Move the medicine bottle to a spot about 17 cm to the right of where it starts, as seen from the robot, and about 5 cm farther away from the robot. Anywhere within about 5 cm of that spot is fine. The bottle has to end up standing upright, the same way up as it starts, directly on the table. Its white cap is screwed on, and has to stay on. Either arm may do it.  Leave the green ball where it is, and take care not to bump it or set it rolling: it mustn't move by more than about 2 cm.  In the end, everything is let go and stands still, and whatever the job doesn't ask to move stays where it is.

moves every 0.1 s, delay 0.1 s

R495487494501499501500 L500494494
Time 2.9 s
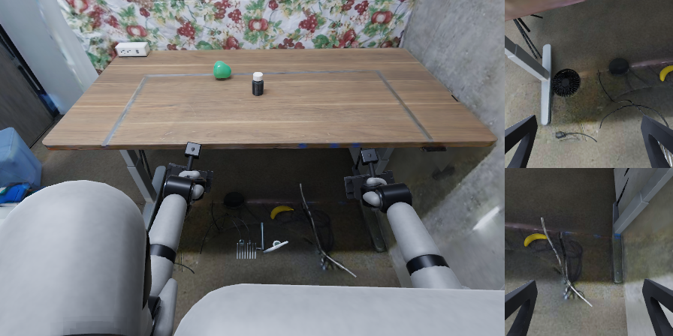C547 R589655382514566574598479501089e576602265 L449653388490566575597522494089e455601270

R493476487500497502500 L501487489
R496481490 L501490491
R493486490499498501500 L499495489
R485482489499497502500 L499492486
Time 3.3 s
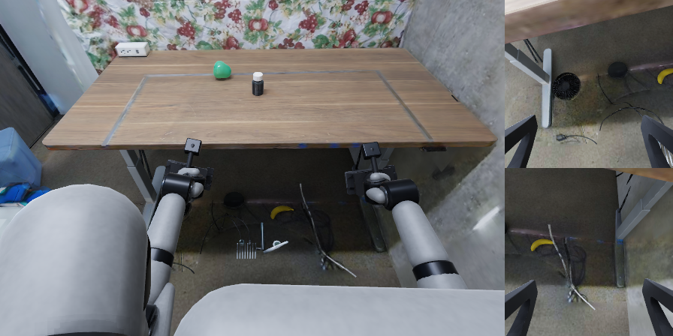C547 R585646380511565576598481503089e578603261 L450648386491565576597522493089e454602267

R482474488501496502500 L498485486
R474468490501496502500 L498479485
R463465491501495504500 L497475483e498504484
R455467494501494505500 L498471484e498504486
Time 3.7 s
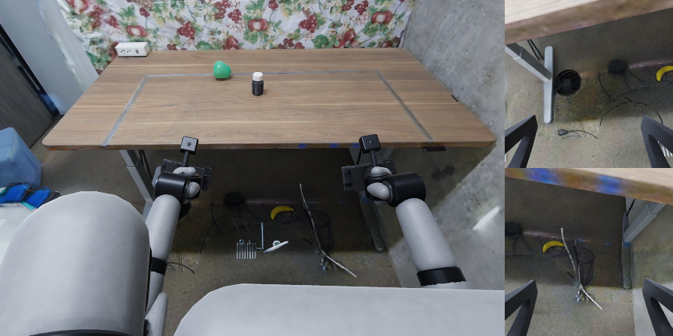C547 R577635376504564577599485507089e577604257 L449640381490565575597522494089e452602262

R456469498501495504500 L499471485
R459475501501496503500e481503509 L500475489
R466477505502497503500e481502510 L500479492
R469481505501497503500 L501482493
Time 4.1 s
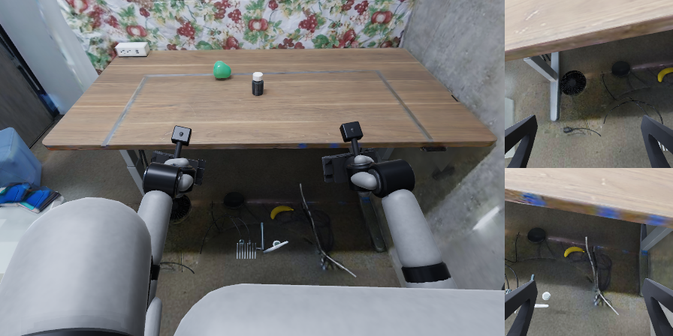C547 R560624375496563578599490513089e573604259 L448628376489565575597523495089e451603259

R478489503 L501488496
R479487505501498501500 L500487497
R474487505501498501500 L501484496
R466484507501497502500 L500477497
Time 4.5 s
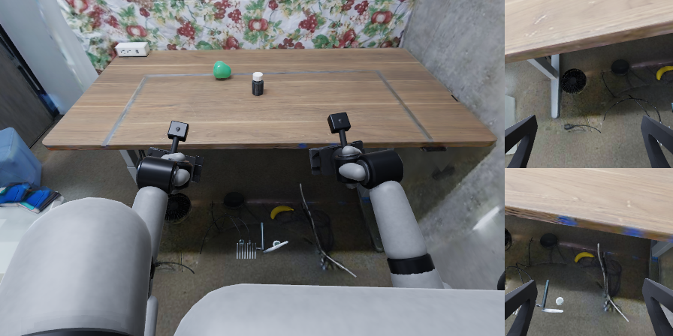C547 R549618377490561579598494517089e568604262 L447623374489566575597522495089e450603259

R480490506 L501484499
R482492507500499501500e483499509 L501486498
R476493507500498501500e480499510 L501485497
R467490507500496503500 L501481499
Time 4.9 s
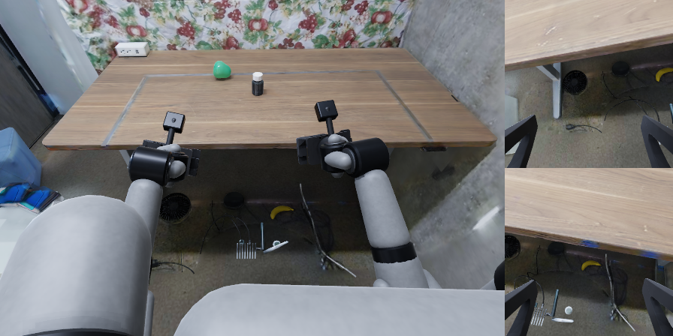C547 R540612380488558580598495518089e563604267 L447616373489566575597522495089e449602260

R475493506500497502500 L501484500
R484494507500498501500 L501488500
R486496505 L501491499
R488496505 L502491500e492495503
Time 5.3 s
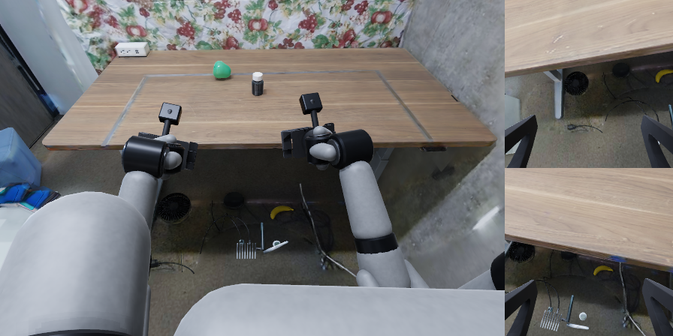C547 R530608383482557580597500523089e558603270 L446610373489565575597522495089e448601262

R490497504500499500500 L502493500e491495502
R493499503 L498494499
R494501502e490499502 L499496499
R493500503e489499502 L500495499
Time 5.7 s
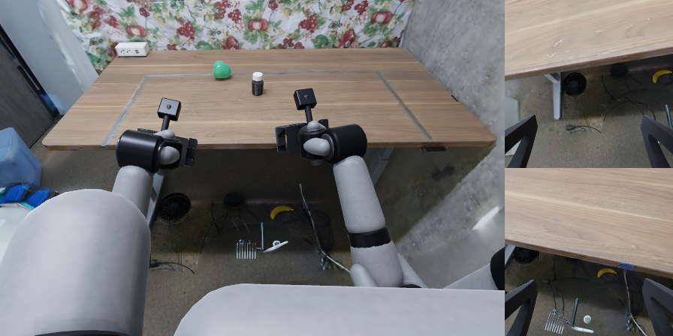C547 R527606384481557580597500523089e556602272 L447608373490566575597521494089e446599263

R491500502499498501500 L500495499
R490503500498497500500 L500495499
R494503500 L501497500
R496502500 L501498500
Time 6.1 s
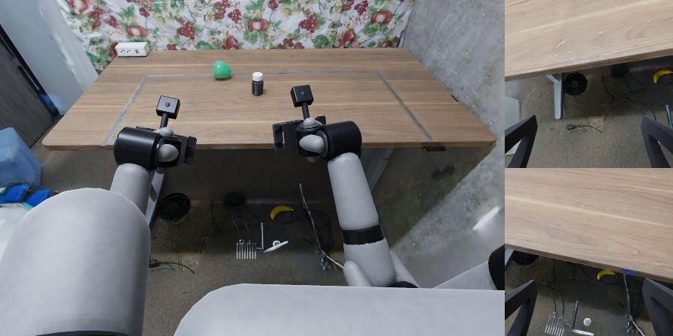C547 R525605385481556580597500524089e553601273 L447606373490566575597522494089e445599263

R498503500
R498504500
R498504500
R498503500
R499502499
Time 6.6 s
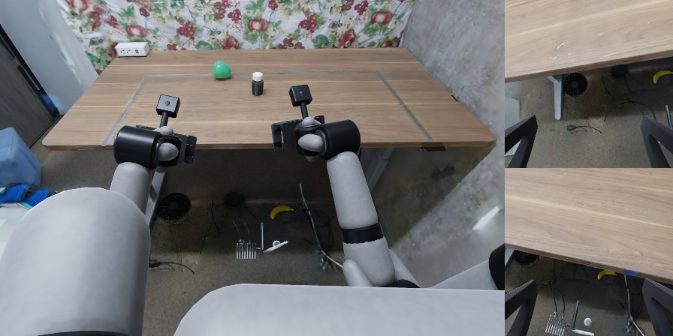C547 R524605386480557580597500524089e553601274 L447606373490565575597522494089e445599264

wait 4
B505501501
B510502501
B514502500
B517503500
